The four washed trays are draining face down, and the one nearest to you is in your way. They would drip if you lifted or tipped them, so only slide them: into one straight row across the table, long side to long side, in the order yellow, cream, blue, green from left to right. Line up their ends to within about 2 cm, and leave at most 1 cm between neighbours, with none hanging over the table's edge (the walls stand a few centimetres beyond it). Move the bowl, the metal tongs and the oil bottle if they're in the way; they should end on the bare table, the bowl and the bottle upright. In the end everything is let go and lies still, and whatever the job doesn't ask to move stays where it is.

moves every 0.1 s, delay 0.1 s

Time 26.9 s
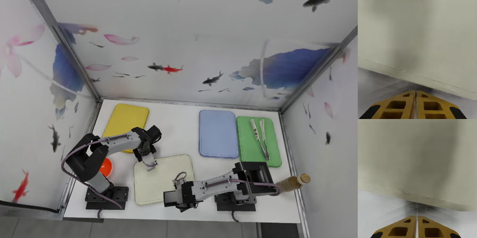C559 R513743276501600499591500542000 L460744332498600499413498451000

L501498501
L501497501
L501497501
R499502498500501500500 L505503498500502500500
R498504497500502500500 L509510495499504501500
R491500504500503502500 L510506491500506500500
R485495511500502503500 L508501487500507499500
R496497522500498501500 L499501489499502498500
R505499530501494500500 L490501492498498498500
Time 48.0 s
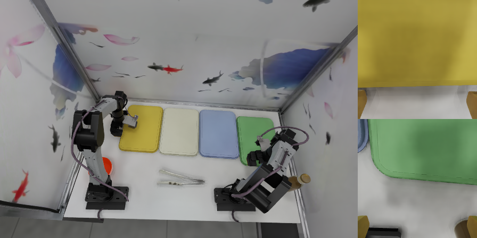C559 R606725318501600502600499501093 L419740377488599497494496400093

R515530489497505503500 L504432483508454484500
R507535490497503503500 L502451470504443483500
R498540489496501505500 L498457460504436483500
R493541489496500505500 L496456454505433484500
R490534490496500505500 L494447457511432487500
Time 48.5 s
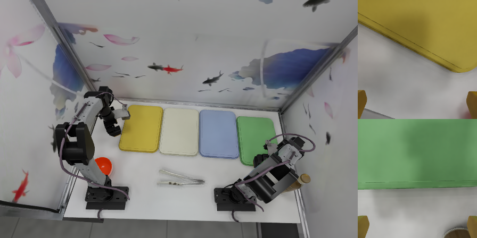C559 R616736316503600503600497493093 L417719363508600501557496418093

R489526491496500505500 L492444458514431490500
R490520492496500504500 L491447458515434493500
R491518492496499504500 L489452458516436494500
R490516491496499504500 L493461465514451496500
R491514491496499504500 L495468471512465498500
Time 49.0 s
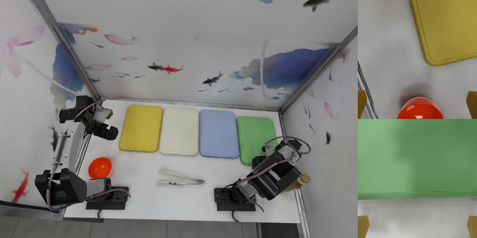C559 R615739316502600502600498493093 L415699347508596527597499474093

R491513492497500504500 L496483483507479500500
R491513492497500504500 L497493491503488501500
R491512492497500504500 L498498496501493501500
R491512492497500504500 L499499497501496502500
R491513492497499504500 L499498497501498502500
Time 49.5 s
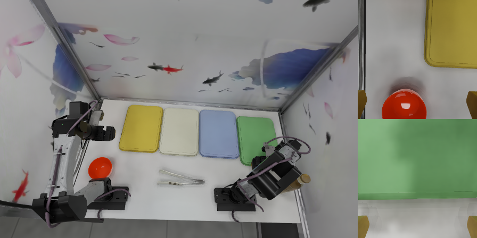C559 R615740316502600502600498493093 L414694342503593535600498498093

R491512492497499504500 L499498497
R491513492497500504500 L499498497
R491512492497500504500 L499498497
R491512492497500504500 L499498497
R491513492497500504500 L499497497
R491513492497500504500 L499497497
R490513492497500504500 L499497498
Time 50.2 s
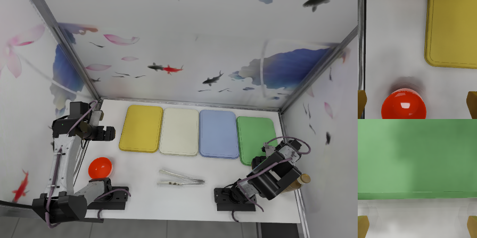C559 R615740316502600502600498493093 L413694342502594535600498498093

R490512493497500504500 L500497498
R491512493497500504500 L500497498
R491512493497500504500 L500497498
R491512493497499504500 L500497498
R491512493497499504500 L500497498
R491512493497500504500 L499498498
R491512493497500504500 L499498498
R491512493497500504500 L500498498
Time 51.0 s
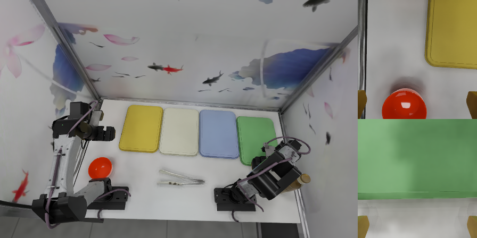C559 R615740316502600502600498493093 L413694342502593536600499498093

R491512493497500504500 L500498498
R491512493497500504500 L500498498
R491512493497499504500 L500498498
R492510494497499503500 L500498498
R496506496 L499499499
R497504497
R497504497
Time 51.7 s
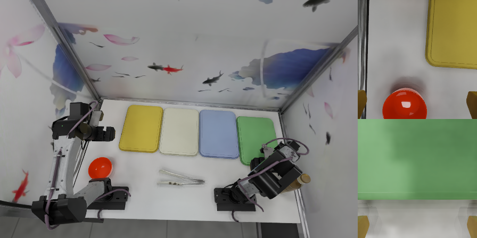C559 R613742315500600500600500493093 L413693342501593536600499498093

R497504497
R496509496499500501500
R494514495498501502500
R499507509499501500500
R506498523501501498500
R508495528502502497500
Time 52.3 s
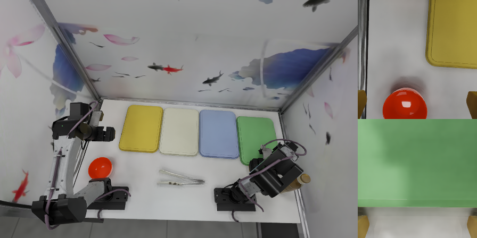C559 R613745316499600499600501493093 L413693342501593536600500499093

R509495530503502498500
R507495527503502498500
R507495527503501498500
R506495521503500498500
R506495516503500498500
